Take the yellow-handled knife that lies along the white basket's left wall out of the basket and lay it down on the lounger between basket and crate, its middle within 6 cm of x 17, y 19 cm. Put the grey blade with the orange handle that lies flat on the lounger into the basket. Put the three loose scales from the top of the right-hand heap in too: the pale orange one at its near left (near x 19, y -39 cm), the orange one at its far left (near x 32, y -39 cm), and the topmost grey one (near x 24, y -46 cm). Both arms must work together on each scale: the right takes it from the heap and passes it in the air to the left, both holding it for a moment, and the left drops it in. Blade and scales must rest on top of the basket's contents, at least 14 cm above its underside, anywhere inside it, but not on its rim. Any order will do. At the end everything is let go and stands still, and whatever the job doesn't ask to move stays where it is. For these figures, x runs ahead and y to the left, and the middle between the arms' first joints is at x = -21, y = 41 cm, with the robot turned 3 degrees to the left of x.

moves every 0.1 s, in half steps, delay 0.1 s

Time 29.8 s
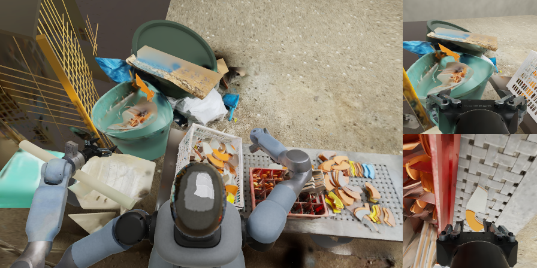C559 R632845411559580491487520597043e610733348 L393759394532556577592500461104e374725247

R542540485500504504500
R539538489502504504500
R532540496505502505500
R537540489503504506500
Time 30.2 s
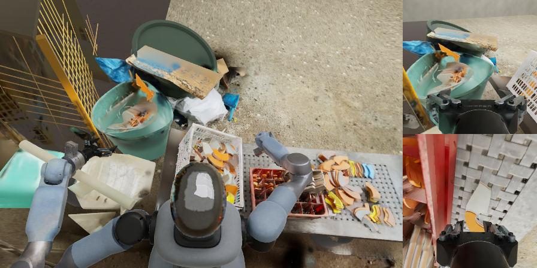C559 R640853409557582491488519598043e611736346 L393759394532556577592500461104e374725247

R521524493
R516518500
R512522501
R512524499
